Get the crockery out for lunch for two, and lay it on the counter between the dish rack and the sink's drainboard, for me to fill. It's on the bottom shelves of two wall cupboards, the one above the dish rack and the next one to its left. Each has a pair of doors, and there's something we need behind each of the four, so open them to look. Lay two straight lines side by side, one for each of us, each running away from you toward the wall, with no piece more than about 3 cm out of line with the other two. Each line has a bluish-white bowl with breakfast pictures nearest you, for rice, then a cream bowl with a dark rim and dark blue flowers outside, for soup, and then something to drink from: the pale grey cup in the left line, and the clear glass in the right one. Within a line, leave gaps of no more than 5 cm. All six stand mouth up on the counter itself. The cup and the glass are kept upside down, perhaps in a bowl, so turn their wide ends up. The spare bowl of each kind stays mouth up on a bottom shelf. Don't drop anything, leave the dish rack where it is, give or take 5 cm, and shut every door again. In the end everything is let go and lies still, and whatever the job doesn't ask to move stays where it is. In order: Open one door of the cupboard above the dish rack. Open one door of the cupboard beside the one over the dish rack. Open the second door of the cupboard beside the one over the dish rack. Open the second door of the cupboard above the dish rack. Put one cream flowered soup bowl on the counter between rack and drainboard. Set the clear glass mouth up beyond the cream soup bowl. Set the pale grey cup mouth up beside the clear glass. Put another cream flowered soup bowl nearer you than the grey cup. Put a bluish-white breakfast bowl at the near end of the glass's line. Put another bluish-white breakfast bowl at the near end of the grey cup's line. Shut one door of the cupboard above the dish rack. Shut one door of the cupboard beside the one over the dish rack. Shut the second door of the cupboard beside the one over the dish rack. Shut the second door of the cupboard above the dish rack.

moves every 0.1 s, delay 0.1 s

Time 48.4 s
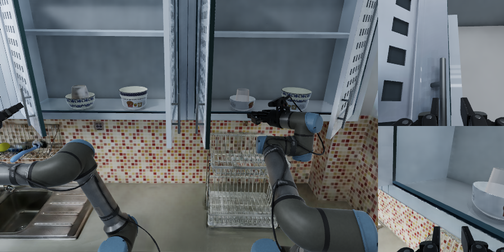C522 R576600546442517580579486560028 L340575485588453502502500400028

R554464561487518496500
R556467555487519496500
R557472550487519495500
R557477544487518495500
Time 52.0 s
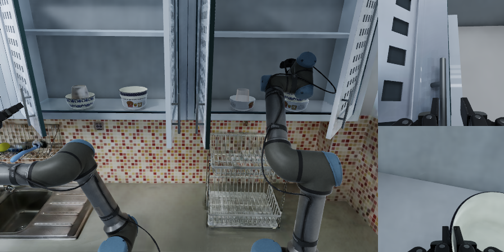C522 R629586597502561579598483510008 L340575485588453502502500400028

R500483499
R500489500
R500496500
hold
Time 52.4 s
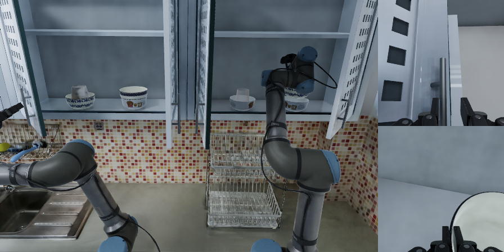C522 R629581597502561579598483510008 L340575485588453502502500400028

hold
hold
hold
R494497497501499500492
R477492490502496500492
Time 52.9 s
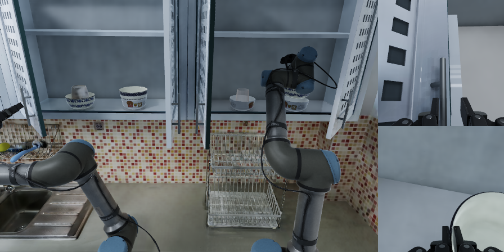C522 R629581597502561579598483511008 L340575485588453502502500400028

R452486479503491501492
R429481465505486501492
R412479450506481502492
R402480433508477502492
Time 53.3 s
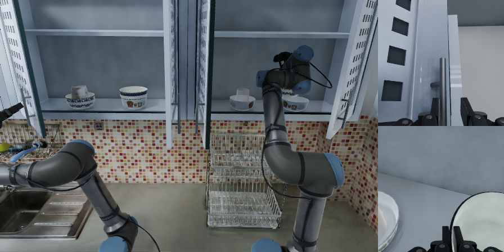C522 R611577587491558581596484522008 L340575485588453502502500400028

R399483417508475503492
R402490403509473504492
R410498392509471504492
R422508385509470505492
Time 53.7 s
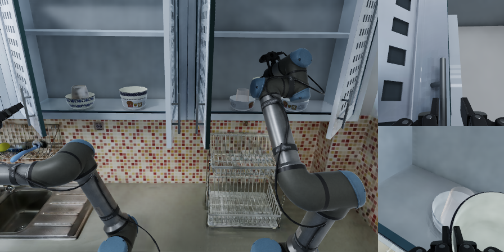C522 R576571555463548579585484550008 L340575485588453502502500400028

R437518382509469505492
R452526385509470506492
R467534392509471506492
R479538402508473506492
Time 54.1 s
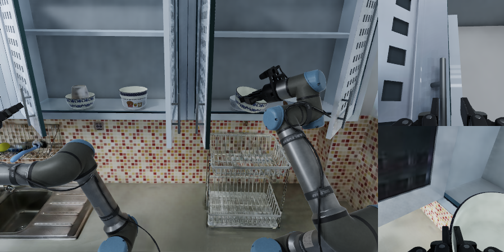C522 R556578512432536563562483577008 L340575485588453502502500400028

R489540415506475505492
R495538429505478504492
R499534445504482504492
R501527461504487503492
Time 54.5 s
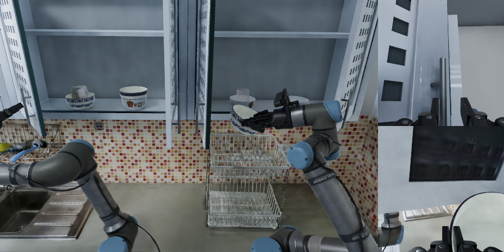C522 R553592481413527542537480591008 L340575485588453502502500400028

R501517477502491502492
R501507490501496501492
R500502497
hold
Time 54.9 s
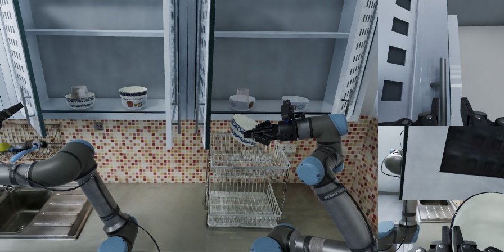C522 R553598473409524533528479594008 L340575485588453502502500400028

hold
hold
R485515512497497496492
R446557536488491488492
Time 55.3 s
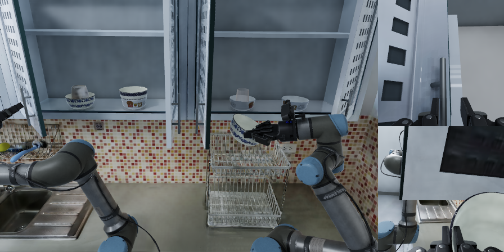C522 R553599473409524533528479594008 L340575485588453502502500400028

R403614551478482477492
R424592536482487482492
R423610516482484479492
R433615501484485478492
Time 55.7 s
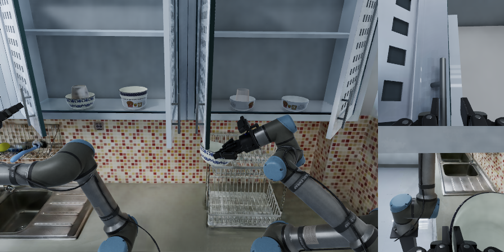C522 R526630486413549510509494599008 L340575485588453502502500400028

R443603498486486481492
R473557493493493489492
R492519497497498496492
R493516497498498496492
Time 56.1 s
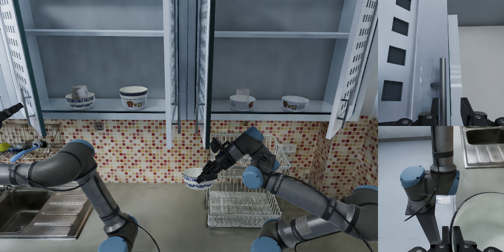C522 R509660484425566491495507600008 L340575485588453502502500400028

hold
hold
hold
hold
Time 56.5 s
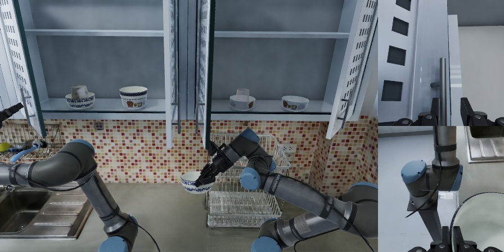C522 R508662484426567490494508599008 L340575485588453502502500400028

R497502504500501500492
R489510516500505498492
R477521533500510495492
R465535550500515492492
R456546562501520491492
R452557571503524491492
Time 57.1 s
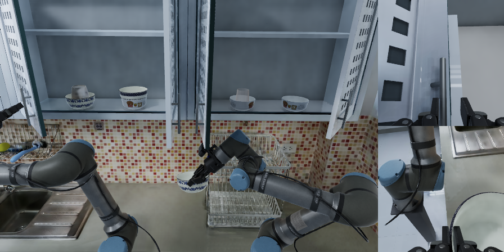C522 R499671496430572500508507599008 L340575485588453502502500400028

R451565575504527491492
R453572576505529492492
R457577574506531493492
R464579569508531495492
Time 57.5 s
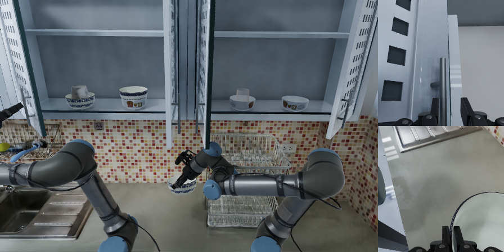C522 R480694523443577527542499591008 L340575485588453502502500400028

R472579562509531497492
R481575553511529499492
R490569544511528501492
R497561536512524502492
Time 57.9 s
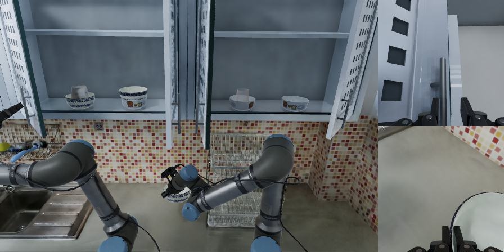C522 R469722545461573555573488568008 L340575485588453502502500400028

R503552527511521503492
R506541519510517502492
R507529512507513502492
R505518507505508502492
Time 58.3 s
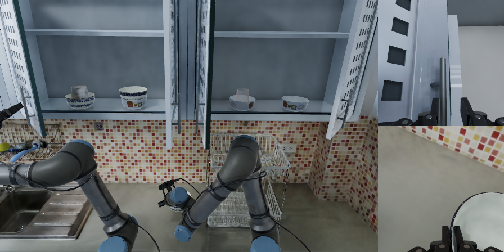C522 R469739554475564573588483545008 L340575485588453502502500400028

R503509503502503501492
R501503501
hold
hold
